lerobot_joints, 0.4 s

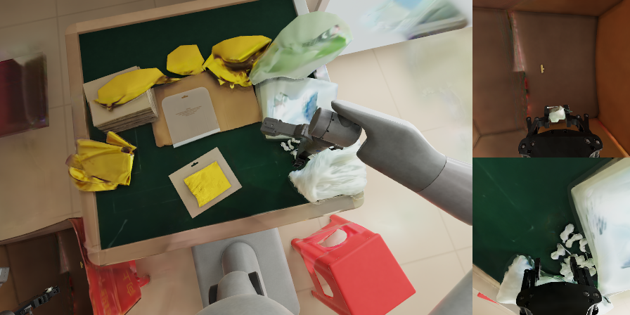R joints 74 67 -92 -104 34 68 44, 370 -295 49, 0 0 -100, 82 -57 0, 51. L joints -42 94 104 -72 -84 21 -24, 131 637 -79, 12 -1 -99, 11 -99 3, 25. Camera 284 -70 703, 19 -4 -98, -24 -97 -1
{"right_j1.pos": 73.9, "right_j2.pos": 66.6, "right_j3.pos": -92.3, "right_j4.pos": -103.6, "right_j5.pos": 34.4, "right_j6.pos": 68.0, "right_j7.pos": 44.1, "right_grip.pos": 72, "left_j1.pos": -42.0, "left_j2.pos": 94.4, "left_j3.pos": 104.1, "left_j4.pos": -71.6, "left_j5.pos": -84.4, "left_j6.pos": 20.6, "left_j7.pos": -23.8, "left_grip.pos": 36}

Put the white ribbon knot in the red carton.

{"right_j1.pos": 77.5, "right_j2.pos": 66.6, "right_j3.pos": -96.7, "right_j4.pos": -103.6, "right_j5.pos": 38.0, "right_j6.pos": 67.1, "right_j7.pos": 41.4, "right_grip.pos": 73, "left_j1.pos": -37.0, "left_j2.pos": 83.5, "left_j3.pos": 108.9, "left_j4.pos": -63.2, "left_j5.pos": -90.9, "left_j6.pos": 13.0, "left_j7.pos": -16.4, "left_grip.pos": 0}
